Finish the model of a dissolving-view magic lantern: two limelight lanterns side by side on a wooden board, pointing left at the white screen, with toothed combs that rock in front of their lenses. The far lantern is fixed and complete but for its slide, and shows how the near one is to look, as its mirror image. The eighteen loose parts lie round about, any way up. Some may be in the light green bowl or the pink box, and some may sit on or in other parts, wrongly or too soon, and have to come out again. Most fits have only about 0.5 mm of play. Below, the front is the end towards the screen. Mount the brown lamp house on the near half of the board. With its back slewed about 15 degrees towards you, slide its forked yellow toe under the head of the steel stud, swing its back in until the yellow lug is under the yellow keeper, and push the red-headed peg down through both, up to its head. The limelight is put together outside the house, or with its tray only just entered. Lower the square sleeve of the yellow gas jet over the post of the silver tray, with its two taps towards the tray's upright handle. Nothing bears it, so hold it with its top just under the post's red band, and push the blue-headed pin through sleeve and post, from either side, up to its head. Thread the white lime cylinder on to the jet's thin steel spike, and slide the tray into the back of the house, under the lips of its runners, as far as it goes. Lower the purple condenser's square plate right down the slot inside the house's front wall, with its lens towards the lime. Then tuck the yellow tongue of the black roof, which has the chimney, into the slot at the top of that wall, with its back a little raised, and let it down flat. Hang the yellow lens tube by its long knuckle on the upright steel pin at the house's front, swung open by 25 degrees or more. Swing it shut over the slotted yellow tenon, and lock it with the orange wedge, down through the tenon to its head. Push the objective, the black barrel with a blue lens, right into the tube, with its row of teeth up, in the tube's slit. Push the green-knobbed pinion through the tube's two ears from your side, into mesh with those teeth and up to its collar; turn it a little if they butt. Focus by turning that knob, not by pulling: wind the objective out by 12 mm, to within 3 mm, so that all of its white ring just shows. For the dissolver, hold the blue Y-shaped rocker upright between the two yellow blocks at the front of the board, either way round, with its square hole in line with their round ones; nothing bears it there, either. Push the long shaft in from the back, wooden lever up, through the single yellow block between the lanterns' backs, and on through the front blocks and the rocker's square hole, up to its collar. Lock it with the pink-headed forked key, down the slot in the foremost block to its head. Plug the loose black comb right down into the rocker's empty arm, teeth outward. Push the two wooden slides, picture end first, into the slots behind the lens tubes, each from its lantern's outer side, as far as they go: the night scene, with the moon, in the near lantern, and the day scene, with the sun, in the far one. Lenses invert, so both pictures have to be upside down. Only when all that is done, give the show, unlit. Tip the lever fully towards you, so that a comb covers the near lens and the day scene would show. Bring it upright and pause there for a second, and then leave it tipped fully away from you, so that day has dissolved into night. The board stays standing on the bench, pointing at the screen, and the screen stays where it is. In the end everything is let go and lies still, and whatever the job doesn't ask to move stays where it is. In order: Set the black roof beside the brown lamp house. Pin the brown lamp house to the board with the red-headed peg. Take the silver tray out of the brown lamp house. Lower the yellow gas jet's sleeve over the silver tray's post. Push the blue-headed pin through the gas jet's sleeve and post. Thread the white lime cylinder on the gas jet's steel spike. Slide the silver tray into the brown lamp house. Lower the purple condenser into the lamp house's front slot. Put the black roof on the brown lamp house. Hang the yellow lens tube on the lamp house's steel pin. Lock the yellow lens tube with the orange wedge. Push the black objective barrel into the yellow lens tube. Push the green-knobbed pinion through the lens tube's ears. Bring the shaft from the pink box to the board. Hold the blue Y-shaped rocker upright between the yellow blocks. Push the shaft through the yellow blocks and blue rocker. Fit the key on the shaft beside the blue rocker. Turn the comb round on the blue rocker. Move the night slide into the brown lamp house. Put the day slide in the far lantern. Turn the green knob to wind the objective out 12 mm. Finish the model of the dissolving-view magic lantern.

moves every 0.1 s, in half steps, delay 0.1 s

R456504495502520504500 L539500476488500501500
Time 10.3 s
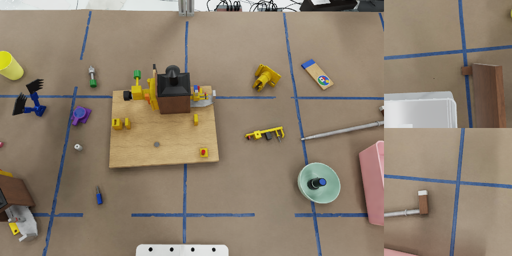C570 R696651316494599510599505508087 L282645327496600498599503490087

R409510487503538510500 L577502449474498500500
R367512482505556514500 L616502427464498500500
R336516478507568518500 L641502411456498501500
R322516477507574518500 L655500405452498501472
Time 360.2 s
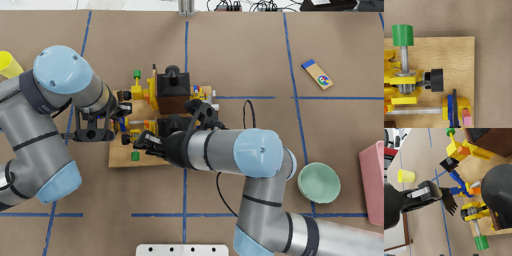C570 R468647291427564522562576481037 L445667318498599515400499497004

L498504498498500502514
hold
hold
hold
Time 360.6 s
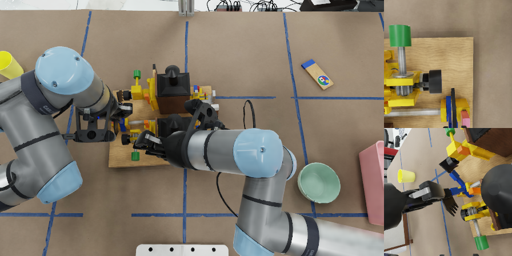C570 R468647291427565522562576481037 L445668318497599514400498497018

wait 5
L500474498
L500450494
L506432498
L512422503
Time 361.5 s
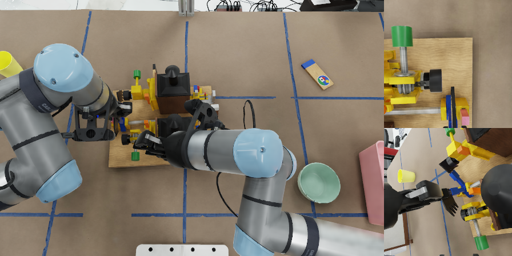C570 R468647291427565522562576481037 L445665318497599514400498497018

L533440544496500498500
L551460581492500498500
L569480618490498497508
L579494644488498497508
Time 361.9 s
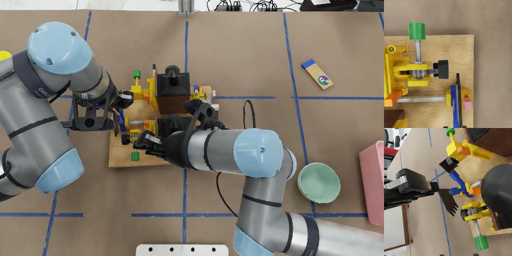C570 R468647291427565522562576481037 L448658322498599513400498497018

L586500657486498497508
L590502663486498497508
L590502665486498497500
L592504667486498497500
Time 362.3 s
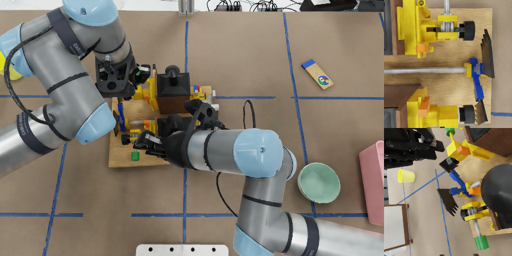C570 R468647291427565522562576481037 L458658340499600507400499496026

L579502642488498497500
L565502618490498497500
L543500580492500498500
L527500548
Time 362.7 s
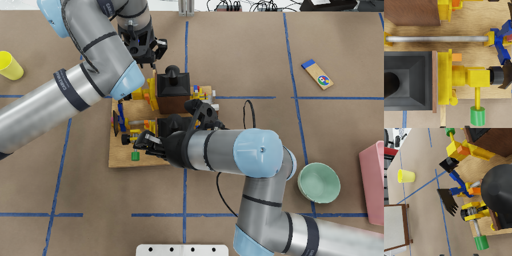C570 R468647291427565522562576481037 L468658358500600502400500495026

L516498527
L509500513
L504498506
hold
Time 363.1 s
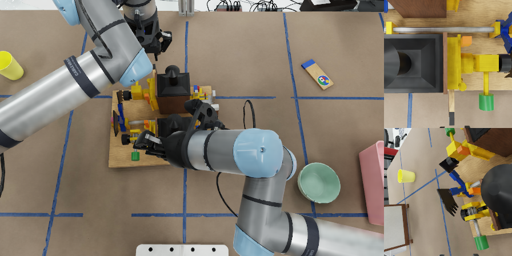C570 R468647291427565522562576481037 L470658363500600500400500495026

hold
hold
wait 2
L499522486
L498546474
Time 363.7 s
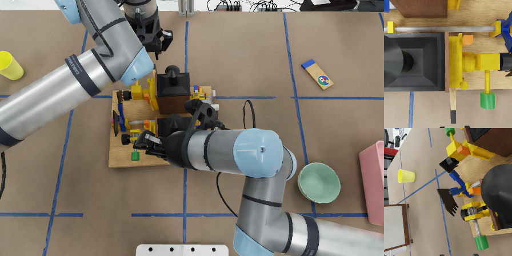C570 R468647291427565522562576481037 L471658363500600500400500496026

L500566468500498502500
L502576464
L502572472
L501564480
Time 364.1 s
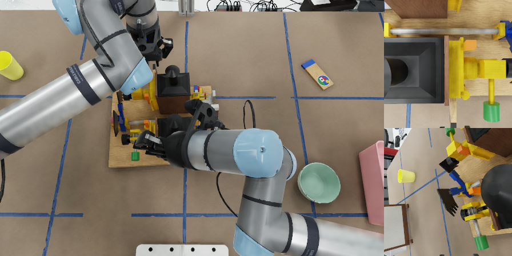C570 R468647291427565522562576481037 L471663360500600500400500495026

L499558486
L498552492
L498542494
L498534496
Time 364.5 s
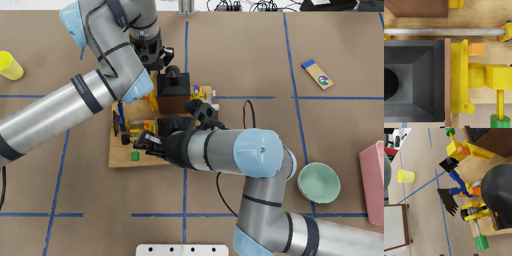C570 R468647291427565522562576481037 L471670358500600500400500495026

L498526496
L500522496
L500516496
L500512496
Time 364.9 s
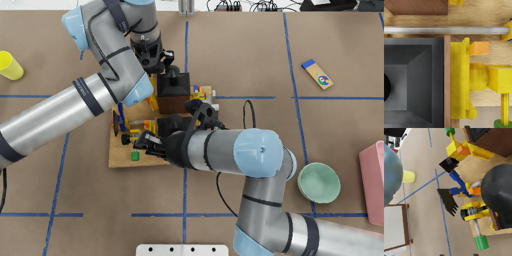C570 R468647291427565522562576481037 L471673358500600500400500495026

L498510498500500502474
L498508498500500502474
L498508498500500502474
L500506498
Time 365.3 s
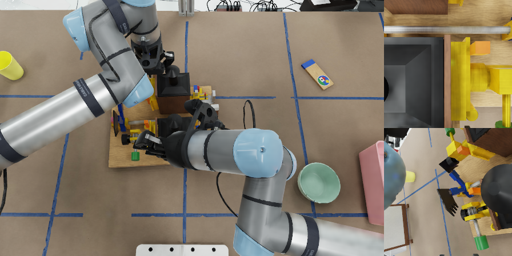C570 R468647291427565522562576481037 L471674358499600500400499495019

L500504498498500500488
L500504498498500500492
L500504496498500500492
L500504496498500500492
L500504496
L498504496
L498504496
L498504496
L498502496
L498502496
L498504496
L498502502
L498502506500500498492
L499502512
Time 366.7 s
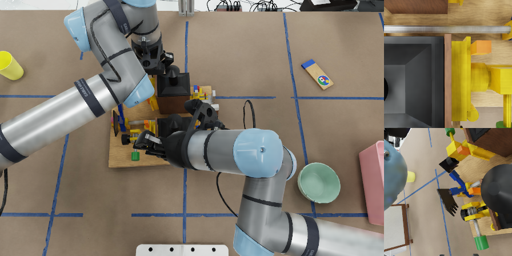C570 R468647291427565522562576481037 L471674358499600500400499495008

L497500516
L498500526
L496500534
L497502542
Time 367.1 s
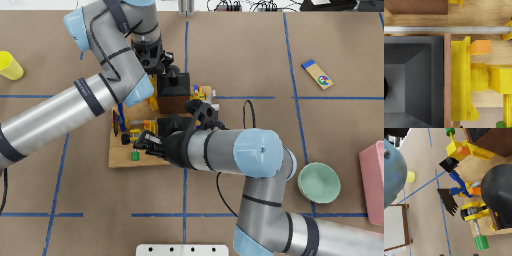C570 R468647291427565522562576481037 L471674359500600500400500495008

L500500500
L500500500
hold
hold
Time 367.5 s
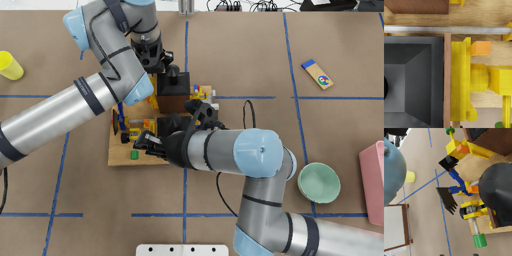C570 R468647291427565522562576481037 L471674359500600500400500495008

hold
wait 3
L500500502498500500514
L500500502498500500514
L500500502498500500514
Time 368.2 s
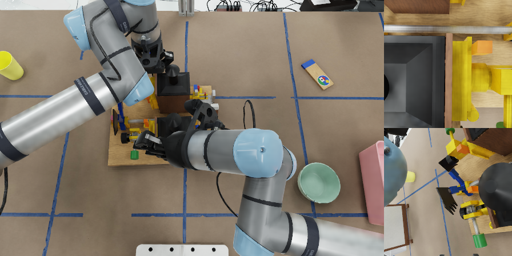C570 R468647291427565522562576481037 L471674359500600500400500495008

L500500502500500500514
L502498502500500500505
L502496502
L504496502
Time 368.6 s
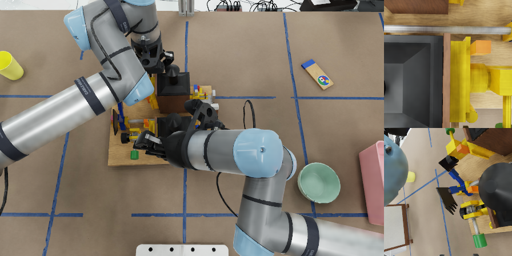C570 R468647291427565522562576481037 L471675359499600499400499495022

L504496502
L504496502
L502496502
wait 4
L500500500500502498500
L500500500500504498500
hold
hold
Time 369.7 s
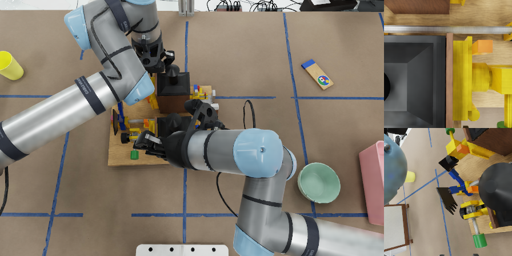C570 R468647291427565522562576481037 L471674359500600500400500496022

L496502498500502500478
L496502498500500500478
L498502498500500502478
hold
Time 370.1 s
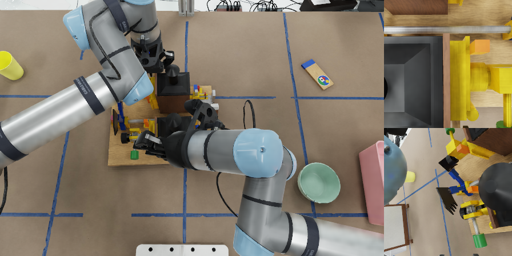C570 R468647291427565522562576481037 L471674359501600500400501497015

L500500500500500502492
L500500500500500500492
L502500500500500500492
hold
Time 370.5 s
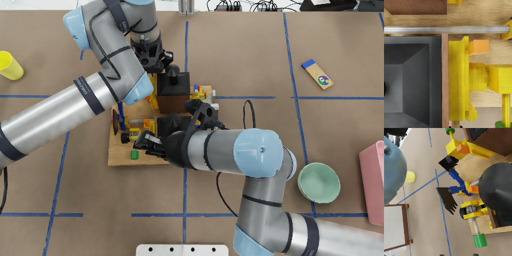C570 R468647291427565522562576481037 L471674359500600500400500497008

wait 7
L500498500
L500496502
L498496504
L498496506
L499496510
L499496514
L499496516
L499496516
L499496512
L499496510
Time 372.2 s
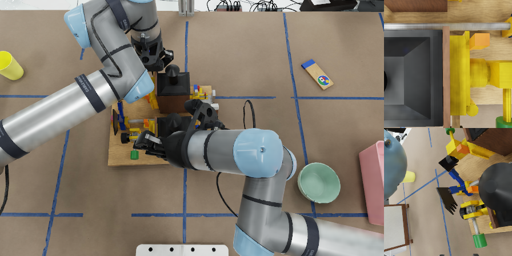C570 R468647291427565522562576481037 L471674360500600499400500497008

L498496506
L498496506
L498496504
L498496504
L498496504
L498496502
L498498502
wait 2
L498498504
L498498508
L499498514
L499498520
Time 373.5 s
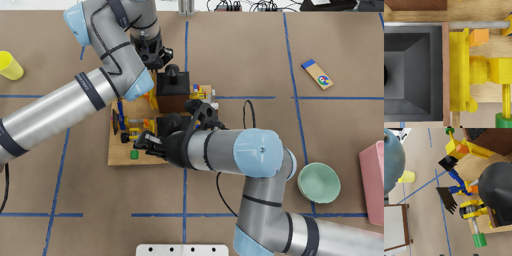C570 R468647291427565522562576481037 L471674361500600499400500497008

L502498528
L504498534
L504498538
L503498542
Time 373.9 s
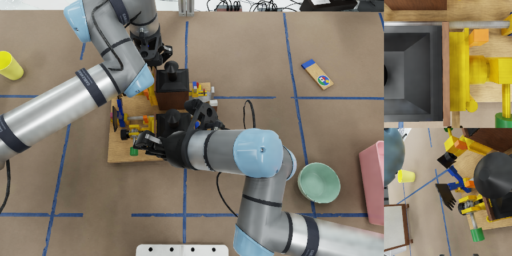C570 R468647291427565522562576481037 L470674365500600499400500497008

L503498544
L503496548
L503496548
L503496550
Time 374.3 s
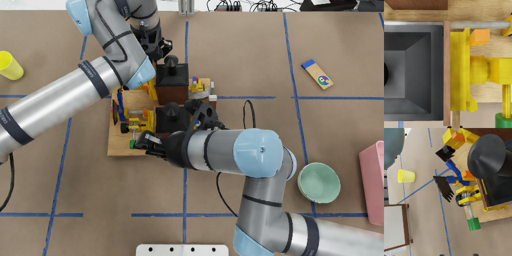C570 R468647291427565522562576481037 L470674369500600499400500497008

L503498546
L503498544
L502498536
L504498530
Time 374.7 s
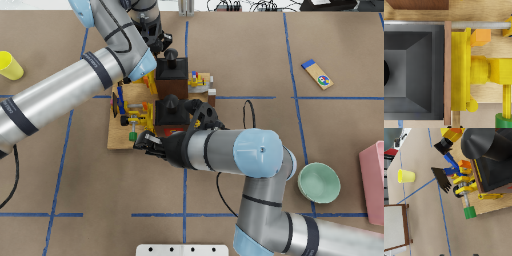C570 R468647291427565522562576481037 L470674375500600499400500497008

L503498520
L503498512
L504498508
L504498504
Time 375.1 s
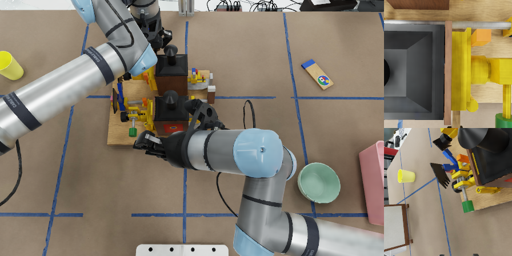C570 R468647291427565522562576481037 L470674378500600499400500497008

L504498504
L504498502
L504498502
hold
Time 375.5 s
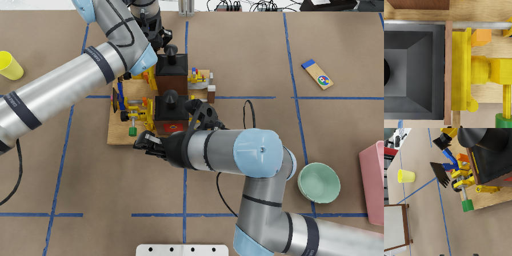C570 R468647291427565522562576481037 L470674378500600499400500497008

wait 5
R516536497500520496500 L500502496
R534572496498538492500 L500504494
R552608495498558492464 L499504488
R564632494498572492464 L499504482
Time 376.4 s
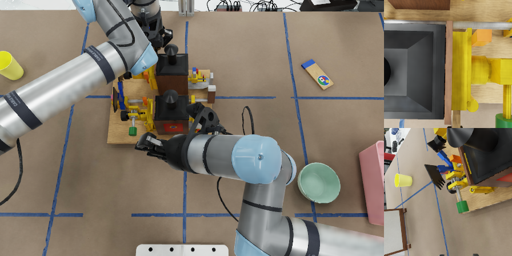C570 R470651291429566527561575477037 L470673379500600500400500497008

R570644492500578496464 L499506476
R574650492502580500490 L498508470
R574652492506580504475 L498512464
R574648492510578507490 L501514456
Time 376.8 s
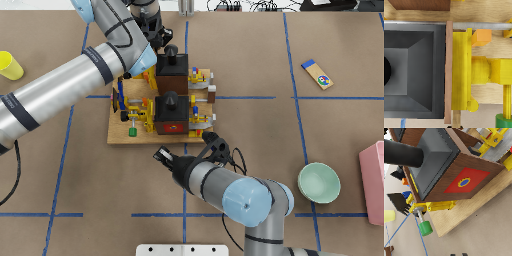C570 R477667290442567546552574458006 L470672378501600501400501497008

R562626492511566509500 L501514452
R552604493511554509500 L501514448
R536570494508536508500 L501512448
R524544497506522504499 L501512446
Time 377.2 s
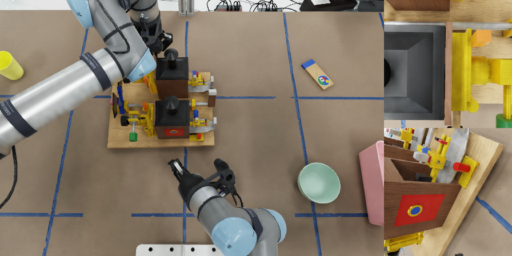C570 R485683289456563564536577448001 L470672374501600501400501497008

R512524497502512502499 L501512446
R506510498502506502499 L501512446
R502504498 L501512446
L501512446
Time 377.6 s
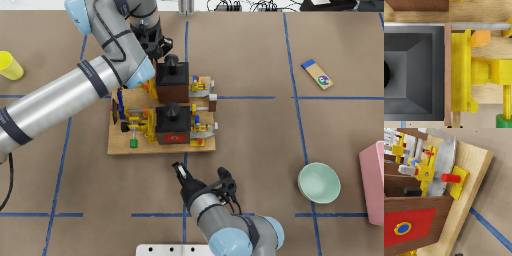C570 R487687289460562568532579447001 L470672369501600501400501497008

L501512446
L501512446
L501512452
L501512456
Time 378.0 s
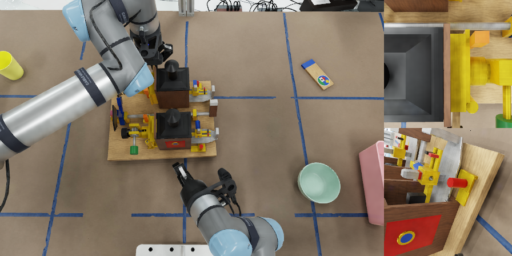C570 R487687289460561568531579447001 L471672364501600501400501497008

L500512466
L500512474
L501512480
L499512484
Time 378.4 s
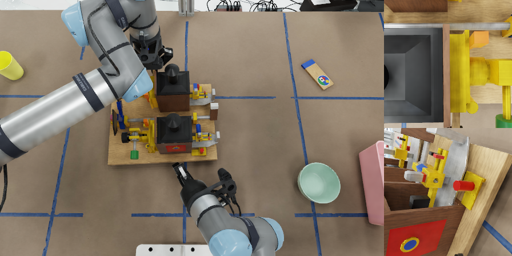C570 R487687289460561568531579447001 L471672361501600501400501497008

L499512486
L499512486
L499512486
L499512486
L499512486
L499512486
L501512486
L501512488
L501512488
L501510488
L501510488
R498506508 L501512488
R497510514 L501512490
R495516522500502500499 L502512492
R496522526 L502512494
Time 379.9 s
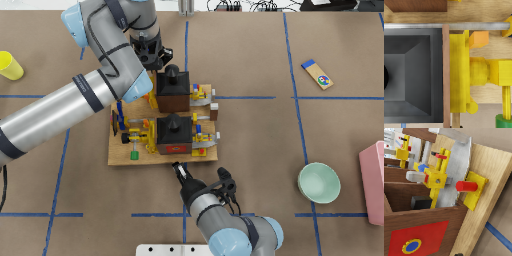C570 R487687289460561568531579447001 L471673361501600501400501497008

R494524530 L502510496
R494524530 L502510498
R494522526 L502508498
R495518522 L502506498
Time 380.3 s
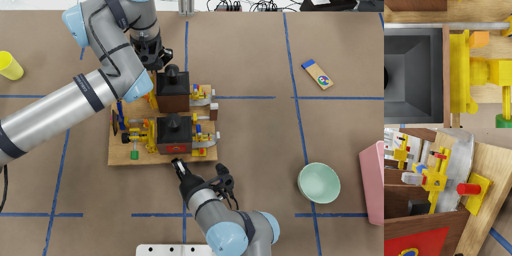C570 R486689292461561569530579447001 L470673361500600500400500497008

R497514514 L502506496
R498510508 L502504496
R500506504 L502504496
R500504502 L502504496
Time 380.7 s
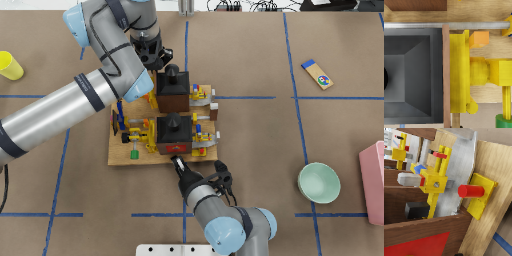C570 R486691295461561569530579447001 L470674361500600500400500497008

L502502496
L502502496
L502502496
L500502496
L500502496
L500502496
L500502496
L500502496
L500502496
R500504500500502500499 L500502498
R500508500
R500510500 L500502498500500500514
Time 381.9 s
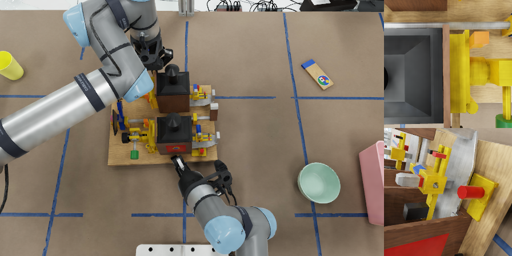C570 R486691295461561569531579447001 L471674361500600500400500497008

R500514498 L500502498500500500510
R502514498 L500502498500500500510
R504512496 L500502498500500500510
R504510496 L498504500
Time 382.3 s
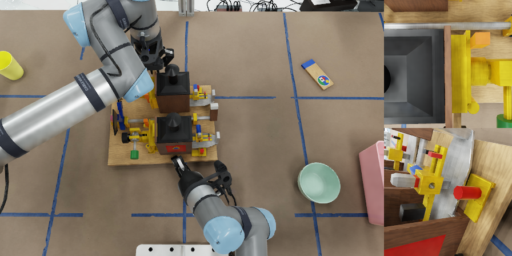C570 R486692295461561569530579447001 L471674361501600500400501497018

R504510496 L496504498
R504510496 L496504498
R504510496 L496504498
R504510496 L498504498
